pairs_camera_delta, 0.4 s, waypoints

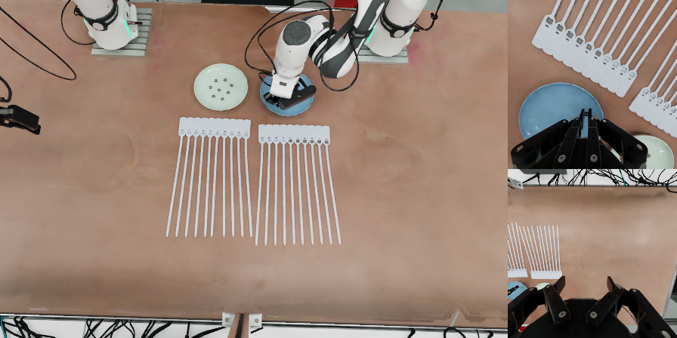R -505 -84 667, -1 23 97, -100 -5 0, 89. L 89 -237 1108, -5 31 95, -87 46 -19, 12. Camera 1022, 1 -31 -95

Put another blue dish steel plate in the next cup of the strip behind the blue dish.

L: position x=+15 y=+103 z=-39 rotation rx=-0.4 ry=+10.7 rz=+26.8 grip=-1
